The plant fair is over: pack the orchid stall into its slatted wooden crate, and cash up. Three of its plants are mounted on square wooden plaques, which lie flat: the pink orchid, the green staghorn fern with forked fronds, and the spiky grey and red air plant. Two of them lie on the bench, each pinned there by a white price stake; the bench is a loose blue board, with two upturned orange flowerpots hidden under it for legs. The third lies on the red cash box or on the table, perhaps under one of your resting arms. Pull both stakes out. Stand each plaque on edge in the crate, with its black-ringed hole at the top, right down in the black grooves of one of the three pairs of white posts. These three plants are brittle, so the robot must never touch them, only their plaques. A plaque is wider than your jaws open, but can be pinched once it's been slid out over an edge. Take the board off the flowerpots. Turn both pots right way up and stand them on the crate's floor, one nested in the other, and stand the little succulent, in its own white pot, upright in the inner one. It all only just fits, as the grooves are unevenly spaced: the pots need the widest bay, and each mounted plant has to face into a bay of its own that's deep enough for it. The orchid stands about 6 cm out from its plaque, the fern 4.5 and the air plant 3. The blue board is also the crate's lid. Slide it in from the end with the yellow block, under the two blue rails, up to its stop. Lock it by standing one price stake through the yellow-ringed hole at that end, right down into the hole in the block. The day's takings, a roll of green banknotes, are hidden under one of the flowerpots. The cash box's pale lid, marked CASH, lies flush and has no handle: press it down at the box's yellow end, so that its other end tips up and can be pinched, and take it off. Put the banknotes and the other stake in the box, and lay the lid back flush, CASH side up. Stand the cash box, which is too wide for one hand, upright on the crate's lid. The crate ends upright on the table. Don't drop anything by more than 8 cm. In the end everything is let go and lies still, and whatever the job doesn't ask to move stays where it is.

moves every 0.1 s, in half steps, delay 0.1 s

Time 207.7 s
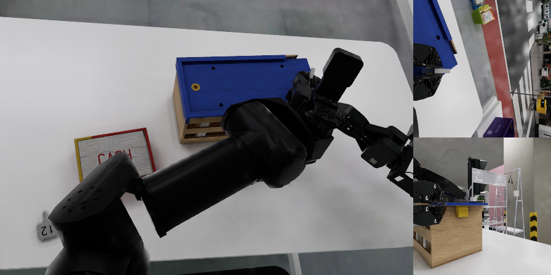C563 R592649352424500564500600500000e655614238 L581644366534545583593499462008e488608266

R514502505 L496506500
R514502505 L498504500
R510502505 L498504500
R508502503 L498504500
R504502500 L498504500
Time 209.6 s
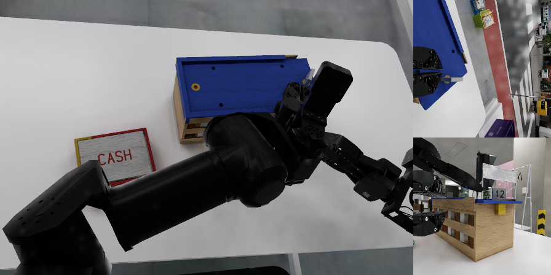C563 R581651331421504562506600501021e658614220 L571642356532545583593500464001e475608261

R422506450500490494500 L419476465508494497500
R417508457499490492500 L399474462510492495500
R412506469501490492500 L387474463510490497500
R410506477501490492500 L389474459510492497500
R409504485501490492500 L389476461508492497500e418480417
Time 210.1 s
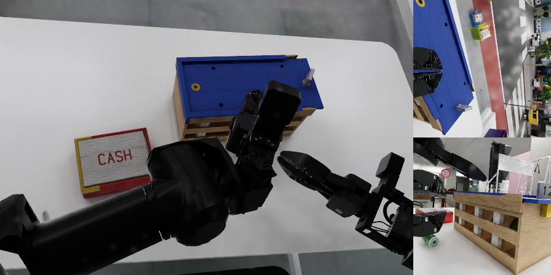C563 R561654320417511555514599501022e653617215 L547638346527539588596499470000e454607248

R409500489502488494500 L389482459506492496500e425474414
R408502493502488494500 L389488461500490498500
R408504493501488492500 L389500459496492502500
R408506493501490492500 L393510459488492501500
R408504493501490492500 L391524459480492502500
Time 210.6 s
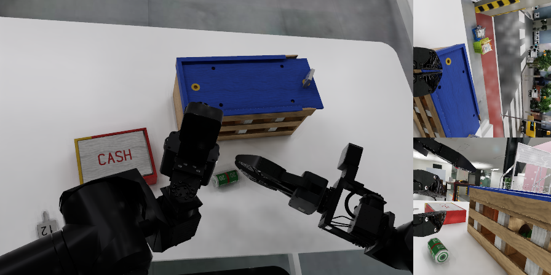C563 R539656318414517547522598504022e643623221 L517638335521541589598498478000e435596229

R410506493501490492500 L395526463478492504500
R414504493501490492500 L394530465475492506500e463432457
R418504491501490492500 L398532466476492504500
R422502492500490494500 L396532466476492504500
R432504495500490494500 L402532468475492506500
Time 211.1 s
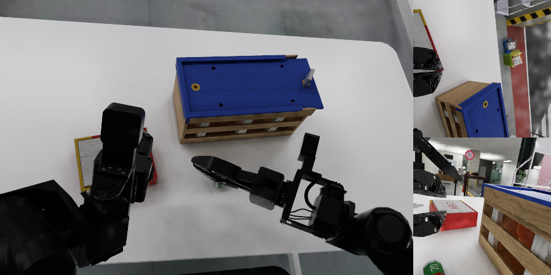C563 R518658316412524540529595506022e631628228 L490649324513562577599497486000e425578218

R438504497500492494500 L406528472477492506500
R448504502 L423522480484494503500
R454504500500496498500 L431522484486496503500
R466508503e490496529 L459528491490498503500
R469504506e497494532 L478530502
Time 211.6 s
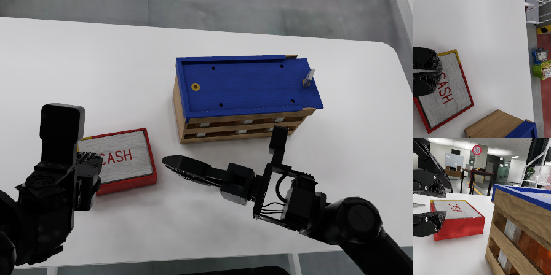C563 R504659317411527536532594508022e622629234 L468659316505577564600499493000e422567214

R478508502 L498526504
R482506503 L504522502
R488500503 L506506506
R492496499 L506498506
L506494506
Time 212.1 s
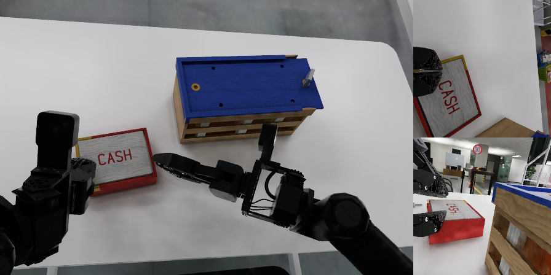C563 R501661317411528536533594508022e621628238 L467664315505577563600499493000e422569214

L506494506
L506494506
L506496504
L504496504
L502498502
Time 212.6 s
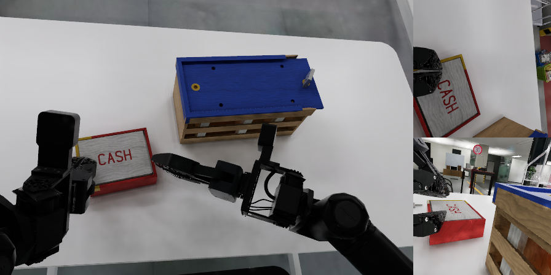C563 R500660317411528536533594508022e621628238 L467664316505577564600499492000e422569214

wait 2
L500516500
L500534498
L498534494
Re513494513 L498522494
R488504505e504494522 L496512498
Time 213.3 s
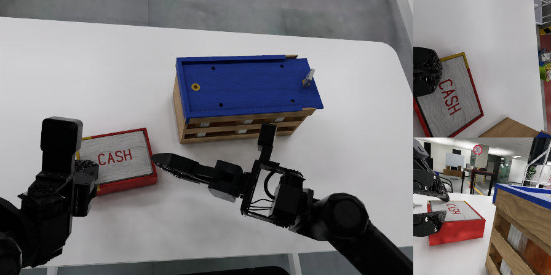C563 R500660317411527536532594508022e621628238 L468668316506576564600499492000e423572215

R479512506 L498512498
R475508508 L498512496
R486502505 L498510496
R486502503 L500508494
R484502501e500494522 L500508494
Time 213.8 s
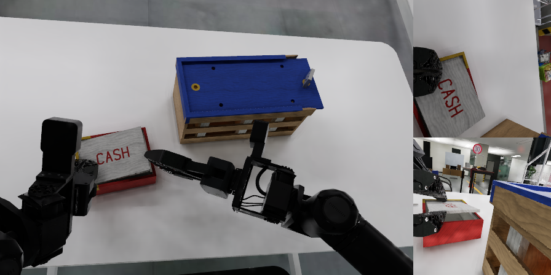C563 R497662320411528536533594508022e619628242 L467669317505576565600500492000e423573215

R480502498e502492524 L501508492
R480506494 L503508492
R479508492 L505508492
R479506488 L505508490
R481502484498496500478 L505508490
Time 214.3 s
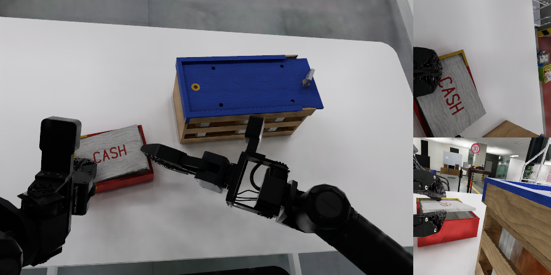C563 R495663323412528538533594508022e618626246 L466669317505576565600500493000e423573215

R482500480498496500478e505494514 L505508490
R482498480500496502484e507494515 L507508491
R486500479 L507508491
R490504477 L507508491
R490506477 L507508491
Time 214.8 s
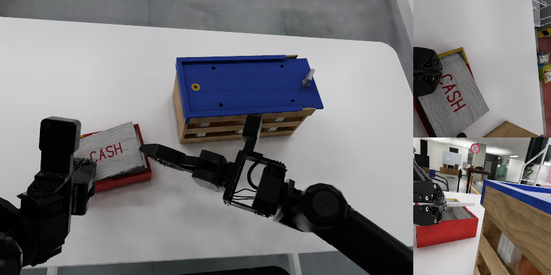C563 R494662323412528538533594509000e619626248 L466669317505576565600500493000e423573215

R490506479 L507508491
R490506479 L507508491
R490506479 L507508491
R490506479 L507508491
R490506479 L507508491
R490506479 L507508493
R490506479 L507508491
R490506479 L507508491
R490506479 L507508493
R496502478498496500520 L502510494
R500498478498494500520 L496510496
R502502480498494500517 L494510498
R507504487498496500508 L494510496
R514496499 L496510494
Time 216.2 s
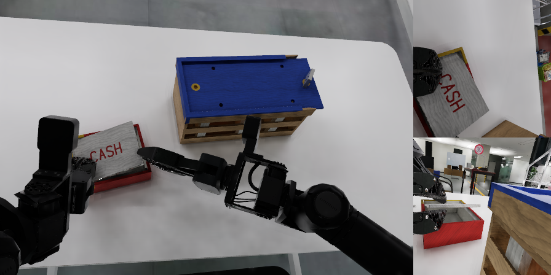C563 R493661320410528535533594510018e620626248 L466669318506576565600499492000e423573215

R514494503 L496510494
R508498501e517494511 L496510494
R504502500e513494511 L496510494
R504504498 L496510494
L496510494
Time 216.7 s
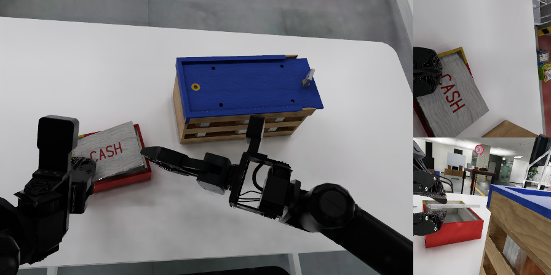C563 R495660320410528535533594510019e623625249 L466669318506576565600499492000e423573215

L496510494
L496510494
L497510492
L497510492
L496510494
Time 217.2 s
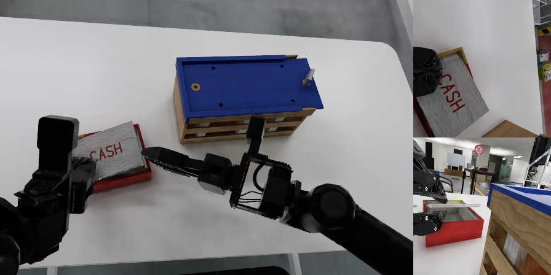C563 R495661320410528535533594509019e623625250 L466669318506576565600499492000e423573215

L496510494
L497510492
L497510492
L496510494
R487504507 L496510494
R479506512 L497510492
R479506510502500500500 L497510492
R481506507 L496510494
R484508505 L496510494
R484504505 L497510492
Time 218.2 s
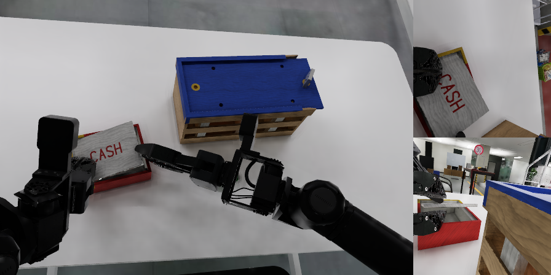C563 R492662323410527535532594510019e619624252 L466669318506576565600499492000e423573215

R490504505e497494516 L497510492
R490504503500500500493e497492518 L496510494
R488508503500500498493 L496510494
R490508503500500498494 L497510492
R492502501500500500485 L497510492
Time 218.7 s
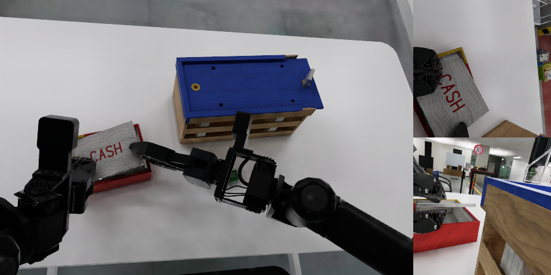C563 R488663324411527535533594510014e617623255 L466669318506576565600499492000e423573215

R496502500500500500486 L496510494
R496500500500500500492 L496510494
R496498500500500500495e503494510 L497510492
R496498498500500500495e503494510 L497510492
R496500498500500500495 L497510492
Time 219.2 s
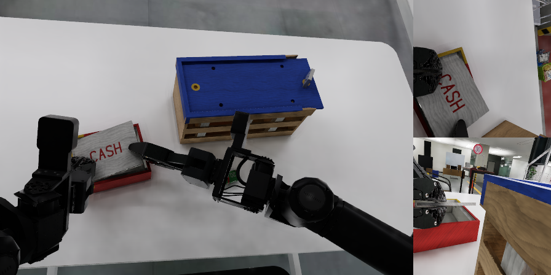C563 R488663324411527536533594510006e617623255 L466669318506575565600499492000e423573215

R496500498 L497510492
R496500498 L497510492
R496498498 L497510492
R496498498 L497510492
L497510492
L497510492
L497510492
L497510492
L497510492
L495482482
L496454474
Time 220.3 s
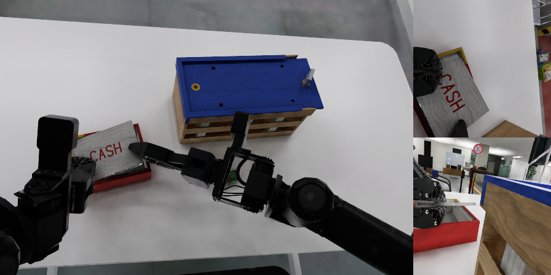C563 R488663324411527536533594510006e617623256 L466669317506576565600499492000e423572215

R506494500 L483450459488490501540
R514488503 L474458446478480498540
R519480508 L476478448478480498540
R519474510e527490514 L477492458480482498531
R524454502e538490507 L477502458478482498519
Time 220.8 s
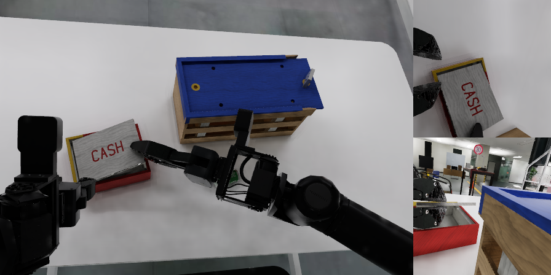C563 R490660324411527535533594509006e620622256 L463662303501586551600496504040e421561211

R529438490 L475500462480480500511
R559428471 L477500466482482499500
R588430453 L479502466482484499500
R604438448 L474500470482484501500
R604436448 L478500470484484499500
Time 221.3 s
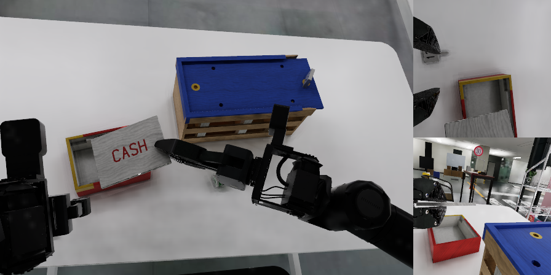C563 R503644317411527535533594510006e637619252 L459664291496594533598497520055e421559211

R615454463 L480500474486484499500
R626472476 L480500474486486501500
R635498495e598432454 L483504483490490499500
R634512505e586428459 L487508489492492499500
R635524517 L489514491494492500500
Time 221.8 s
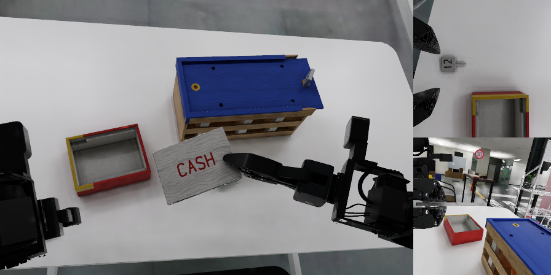C563 R537636310410526535532594510006e665603240 L455666283495598519595499531055e421559211

R635528519 L493516493494494500500
R637534521 L494516496496496500500
R637534521 L494512502
R631532519 L494510504
R627530518 L494510506
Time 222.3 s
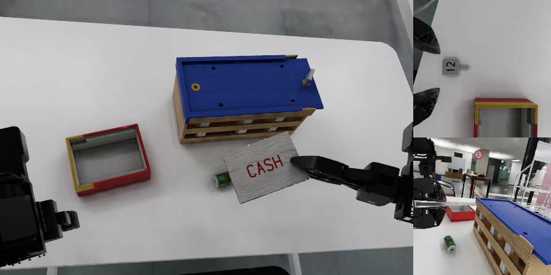C563 R566641313410526535531594510006e678585236 L455670282495599516594499533055e421561212

R613526517 L496506504
R601522516e508474497 L494500504
R579518512500500500495e504486496 L494498504
R567514513 L494498504
R549510510 L494498504
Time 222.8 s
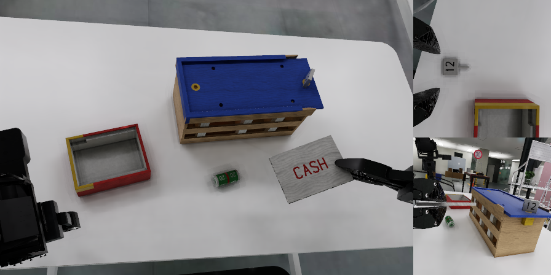C563 R592647316410526535531595510006e681576236 L455671282496599516594499534055e421562212

R537506509 L494498504
R520502506 L494498504
R510500505 L494498502
R504498502 L496498502
R504498502
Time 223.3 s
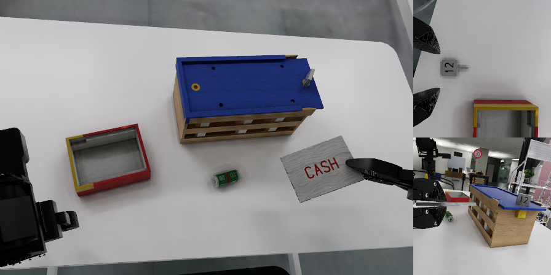C563 R596648317410526535532594510006e681575236 L454671282495599516594499534055e421562212

R504498502
hold
hold
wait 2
L494514502500496500500
L490526503
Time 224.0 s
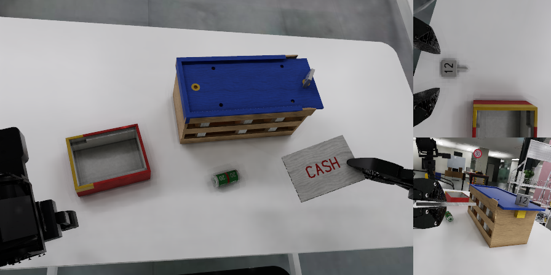C563 R596648317410526535532594510006e681575236 L453671283494598517594499535055e421562212

L492532499498496500500
L496520498
L500516498
L500518500
L502520498
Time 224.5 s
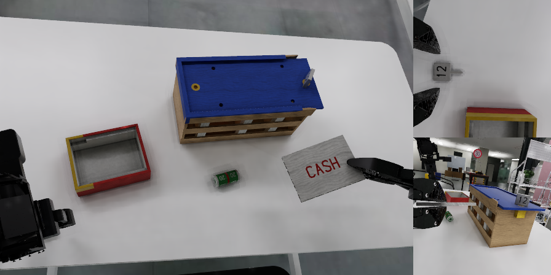C563 R596647317410526535532594510006e681575236 L452676284494598517593500537055e422565213

L502518498
L502518496
L502518496
L502512496
L502506496500500498464
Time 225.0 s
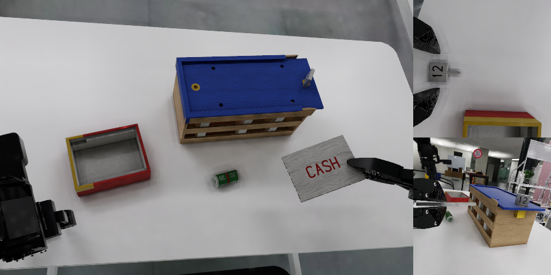C563 R596647317410526535532594510006e681575236 L451680285494598516593500537055e422568214

L502504496500500498464
L500504496498500500472
L500504496498500500487
L500504496500500500487
L500504496500500500487
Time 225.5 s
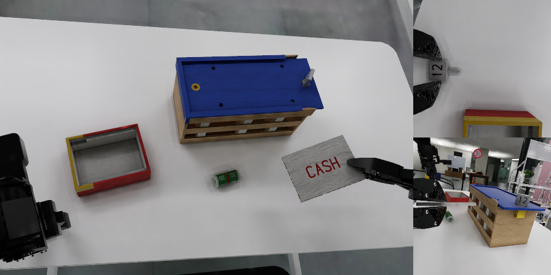C563 R596647317410526535532594510006e681575236 L452680285494598517593499537033e422568214

L500504494
L500504494
L500504494
L500504494
L500504494
L500504496
L500504496
L500504494
L500502496
L504478500
L508452505
L522428526500506498490
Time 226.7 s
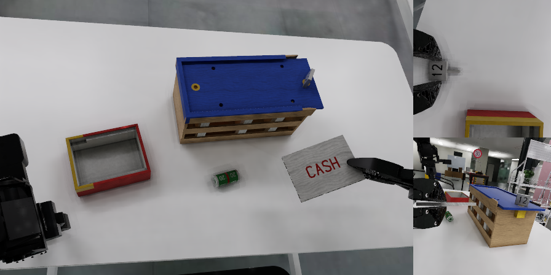C563 R596647317410526535532594510006e681575236 L452676284494599516593500537033e422568215

L531420543502510498490
L549424566504512498490
L562430579504516498490
L573450592504520496490
L574466598504520498490
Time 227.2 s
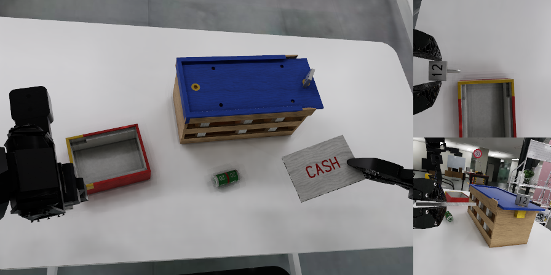C563 R596647317410526535532594510006e681575236 L462661296495599516597501525033e424573221

L577482592502518496490
L573490586502518496490
L559500571500516498490
L549508562500514498490
L529522540502508500490
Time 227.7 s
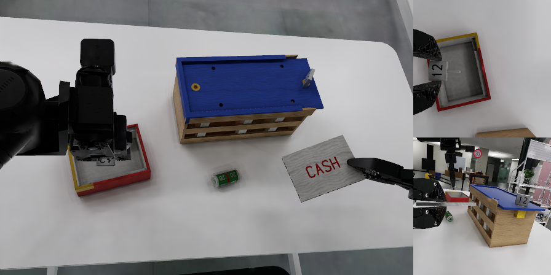C563 R596647317410526535532594510006e681575236 L478659316499599517600500509033e435588241

L518532522e510498521
L507530507e501492510
L498522502
L496510502
hold
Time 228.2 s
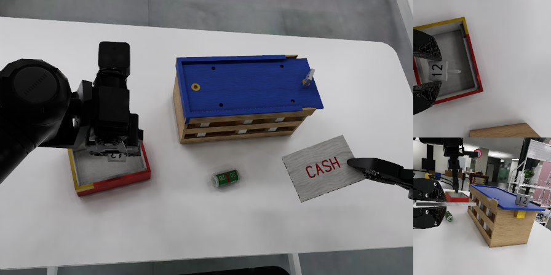C563 R596647317410526535532594510006e681575236 L481666320499598518600500507033e438589246

hold
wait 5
L500518502
L498536502
L498532496
L500526496
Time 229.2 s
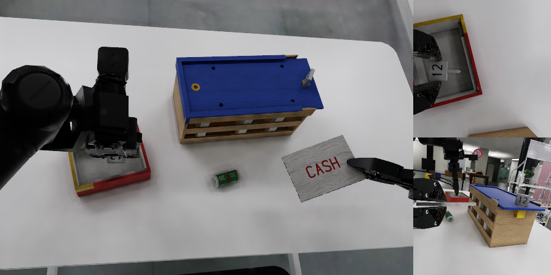C563 R596647317410526535532594510006e681575236 L481670321499598518600500507033e439590246

L502526498
L502526496
L502522496
L502518498
L502512498
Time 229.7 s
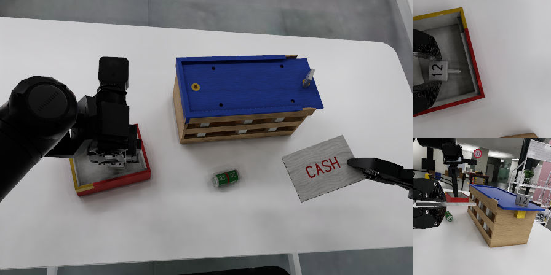C563 R596647317410526535532594510006e681575236 L481675321499598518600500507033e440592246

L502512498
L500514500
L500516498
L502510498
L502506498
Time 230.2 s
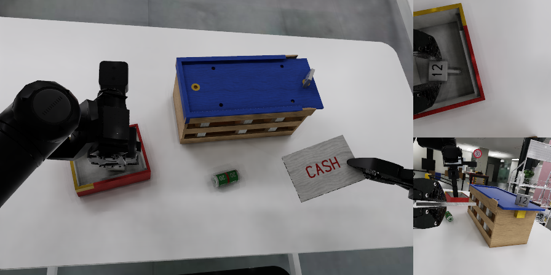C563 R596647317410526535532594510006e681575236 L481678321499598518600500507033e440593246

hold
hold
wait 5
L500500498500502500514
L500498498500502500507
L500474500
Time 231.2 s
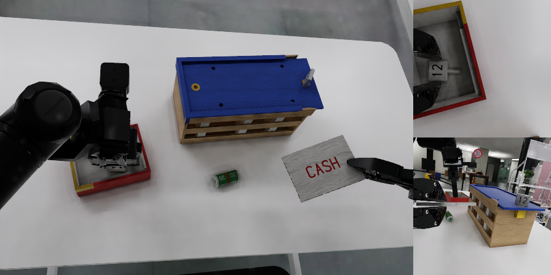C563 R596647317410526535532594510006e681575236 L481679320499598518600500506037e440593246

L500452500
L518424501500498498500
L532408501500496498500
L574442498502492498536
L605484492502486498536
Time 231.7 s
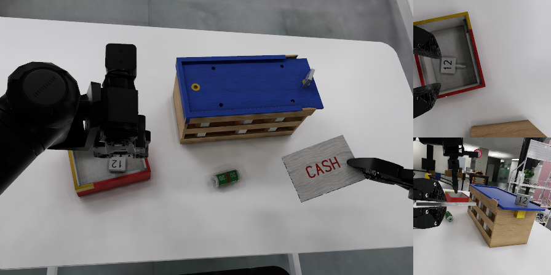C563 R596647317410526535532594510006e681575236 L487663321497598518599501512047e441592249

L630506478498490496528
L626508478498490498512e545524536
L624508482500488498500e551518542
L620506484500490500500
L614504483498490500500
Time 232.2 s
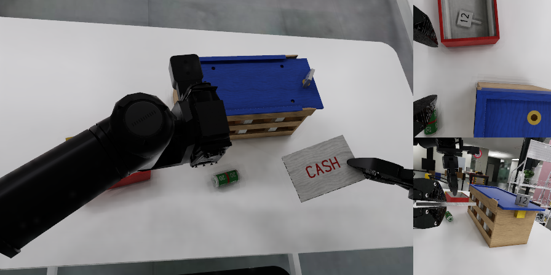C563 R596647317410526535532594510006e681575236 L515665317496598517597500524075e451597256

L603504486500490500500e554480558
L585504487500492500500
L577506486500494500500
L553518494e539486533
L530526500500500502500e526484526
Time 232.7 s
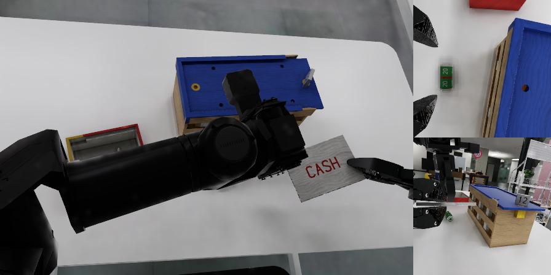C563 R596647317410526535532594510006e681575236 L540667314496598517594498533075e465597267

L508526503
L504522500
L500512500
L500504498e499484508
Le497484510
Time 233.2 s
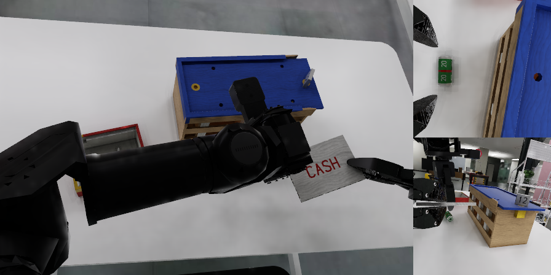C563 R596647317410526535532594510006e681575236 L541672314494599516594500533075e468595269

hold
hold
hold
hold
hold
hold
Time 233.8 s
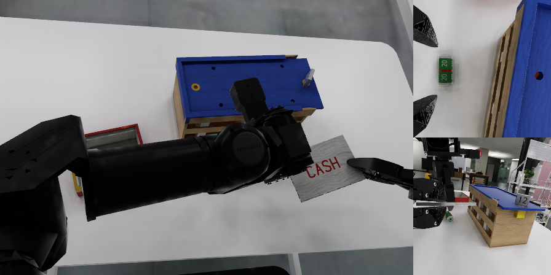C563 R596647317410526535532594510006e681575236 L541671314495599516594500533075e468594270

hold
L498514502
L498526504
L496530502502500502500
L500518502e503482512
L500514502e503474516
L498510506
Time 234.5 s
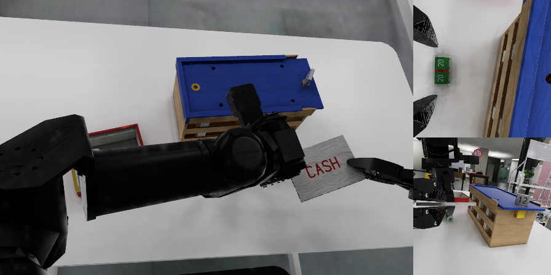C563 R596647317410526535532594510006e681575236 L541676315495598517594499533075e468593271

L498516502
L500516500
L498516500e503488508
L500514502e503482512
L498506502502500502464
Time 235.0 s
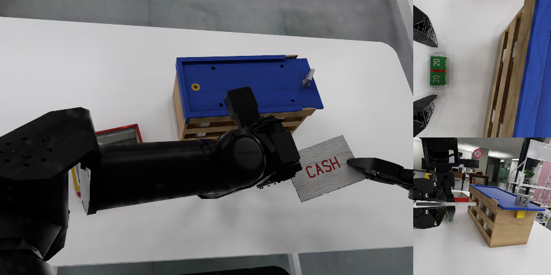C563 R596647317410526535532594510006e681575236 L540680315495598517594499533075e469591273

L500504500502500500464
L502502500502500500470
L500500502502500500486e502492506
L498502500500500500487e502492506
L498502500500500502487
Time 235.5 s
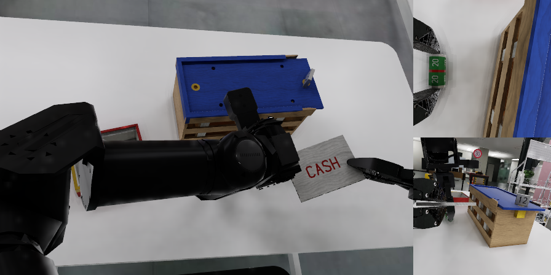C563 R596647317410526535532594510006e681575236 L540680316495598518594499534053e469589273

L500502500500500500487
hold
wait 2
L490470501504500500490
L478440504506500498490
L440430517518498497490
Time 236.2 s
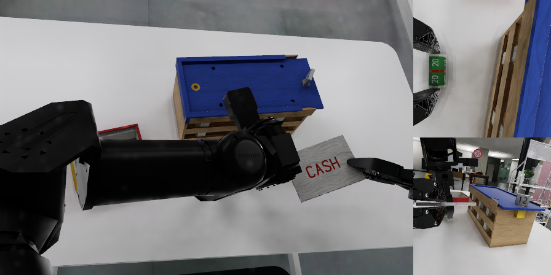C563 R596647317410526535532594510006e681575236 L539677315494598519594499533053e466587272

L408434525528496496490
L390444519526496496490
L390446517524498496490
L388452519516496497490
L386460517508496499490
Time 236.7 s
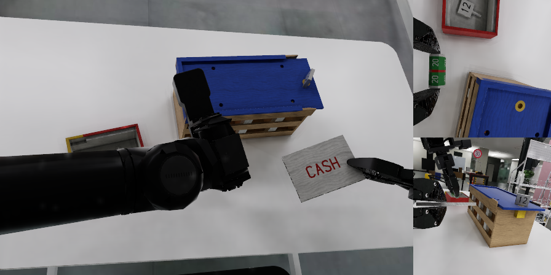C563 R596647317410526535532594510006e681575236 L512661320497592539593489534053e443577259

L382470521494494500490
L380478522484494501490
L383482531480494502490
L389488527474492502490
L408496525476492500490
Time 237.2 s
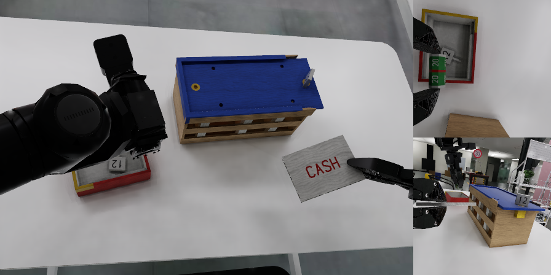C563 R596647317410526535532594510006e681575236 L486658323495597526593495537053e433569250

L420504524482494501490e509502515
L455522514488498499490e511516513
L481536509494496500490
L500532504
L502524504
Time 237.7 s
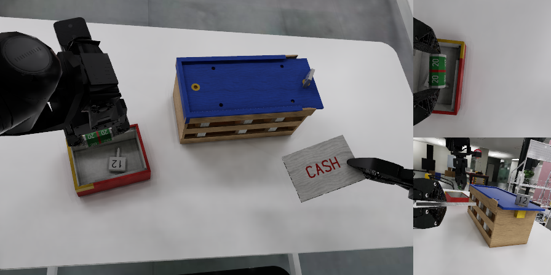C563 R596647317410526535532594510006e681575236 L472663326494599513591500540053e435569252

L500512502
hold
hold
L500498504
L500498504
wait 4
L500520500
L498536500502502498490
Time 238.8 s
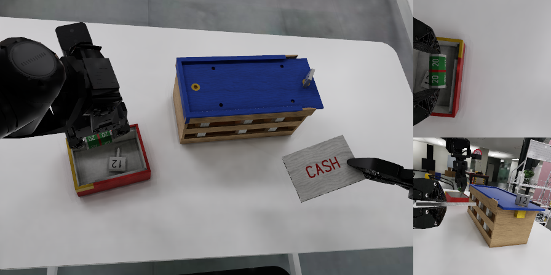C563 R596647317410526535532594510006e681575236 L472666327494599514591500541053e435571253

L498534494
L498528494
L500526498
L500526496
L500520496
